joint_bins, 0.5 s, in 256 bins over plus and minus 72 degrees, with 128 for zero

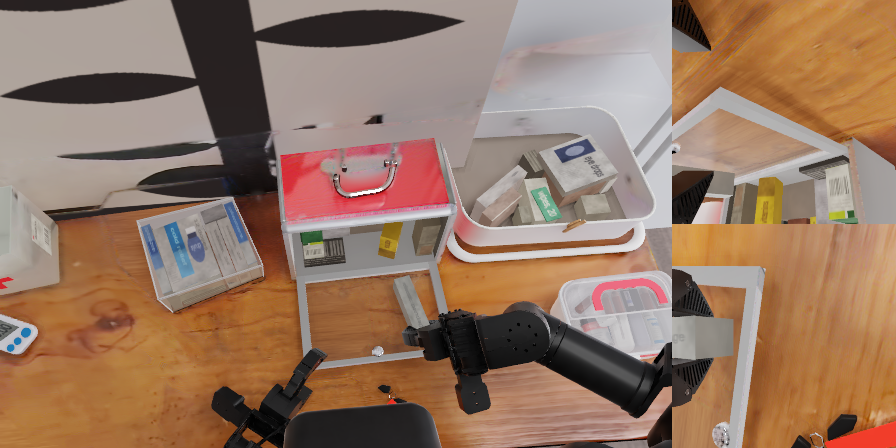R joints -27 -61 49 -122 68 -41 65, 373 -177 61, 41 11 -91, -20 98 2, 34. L joints 29 31 -29 -127 95 -6 27, 319 40 47, 65 -51 -57, 45 -35 82, 101. Camera 20 16 1231, 46 -3 -89, -9 -100 -1

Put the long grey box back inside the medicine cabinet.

125 121 119 117 106 134 135 66 128 128 128 128 128 128 128 238
